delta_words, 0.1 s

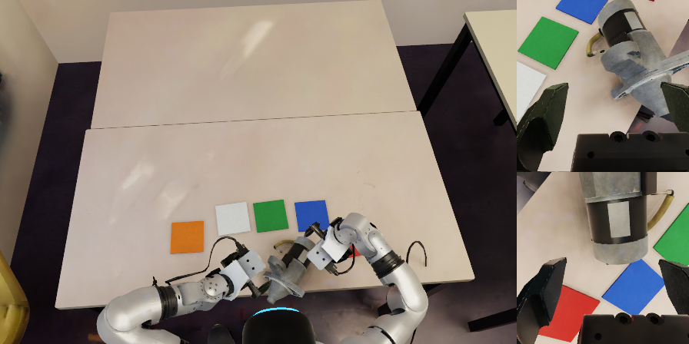R 154 986 316, -35 94 3, -69 -28 67, 82. L -3 949 253, 56 66 49, 59 10 -80, 81. Camera 1085, 0 88 48, 100 0 0

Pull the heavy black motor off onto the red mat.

R left 7 up 2 away 3 ccw 2 tipright 2 L right 8 near 8 tipnear 1 ccw 3 tipright 2 open 1
